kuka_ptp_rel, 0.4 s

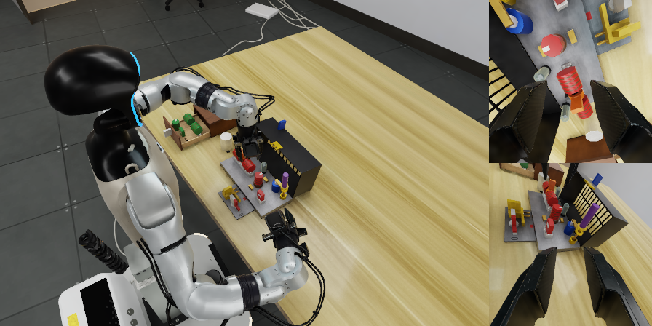R joints -2 -48 -1 17 23 -29 70, 267 -174 121, 43 84 -32, 86 -29 41, 27. L joints -78 34 -75 7 -5 42 -75, 304 31 108, 2 -11 -99, -93 37 -6, 42. Camera -16 -480 790, 33 56 -76, 86 -51 0

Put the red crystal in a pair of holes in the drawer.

R: PTP_REL {A1 0.00, A2 -0.05, A3 0.06, A4 -0.01, A5 0.04, A6 0.00, A7 -0.03}
R: GRIP(27.4)
L: PTP_REL {A1 4.56, A2 -16.45, A3 7.82, A4 8.20, A5 -2.67, A6 20.14, A7 10.55}
L: GRIP(28.5)
